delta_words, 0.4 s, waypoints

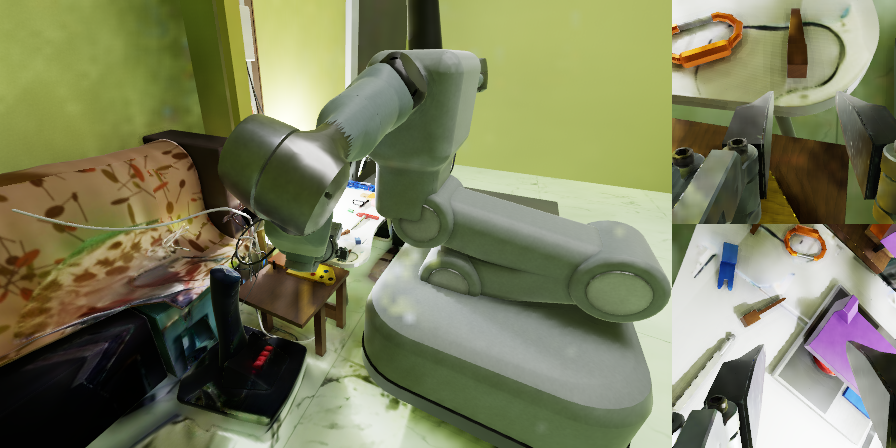R 60 350 1069, -30 83 -48, -90 -41 -15, 41. L 9 521 797, 27 60 75, 94 -1 -33, 30. Camera 567, 0 46 89, 100 1 0

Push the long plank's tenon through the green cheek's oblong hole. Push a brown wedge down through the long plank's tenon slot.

R right 39 down 28 away 39 tipnear 15 cw 18 tipleft 1 open 1 L left 1 away 1 tipaway 0 close 1
